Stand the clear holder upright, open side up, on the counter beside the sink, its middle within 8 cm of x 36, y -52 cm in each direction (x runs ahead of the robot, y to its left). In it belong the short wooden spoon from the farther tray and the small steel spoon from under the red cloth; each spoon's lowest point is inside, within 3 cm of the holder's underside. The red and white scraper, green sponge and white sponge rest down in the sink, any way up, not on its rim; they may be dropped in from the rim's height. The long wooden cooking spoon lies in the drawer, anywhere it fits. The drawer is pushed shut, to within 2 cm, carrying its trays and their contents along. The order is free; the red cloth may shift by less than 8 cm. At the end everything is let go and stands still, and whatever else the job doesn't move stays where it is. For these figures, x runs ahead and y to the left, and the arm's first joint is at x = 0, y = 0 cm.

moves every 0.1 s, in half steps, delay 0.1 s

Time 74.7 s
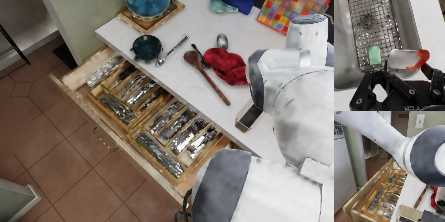C561 R602671334529592473418509444079e529568253

R536526510496496489490
R533520511498496490490
R530516511498496490490
R528516511498498490490
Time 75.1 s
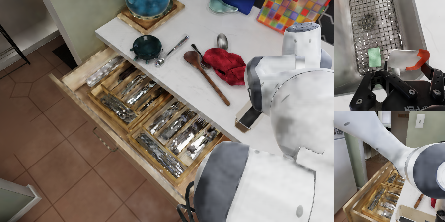C561 R604676333531590470419509442079e530570255

R526516510498498490490
R525518511498498490490
R525514511501498490490
R524508513501498490514
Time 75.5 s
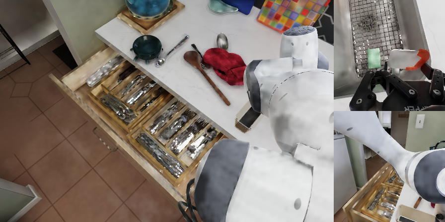C561 R605679333532589469420508441079e530571257

R522502514502500491509
R521500513502500491509
R521498513502500491505
R521498513502500491500
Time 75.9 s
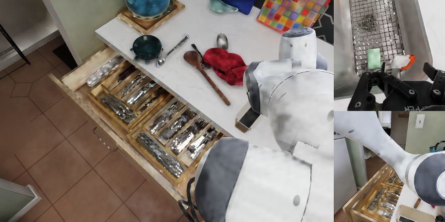C561 R606679333533589469420509441088e530571257

R516500512501500493500
R511502509
R505502507
hold
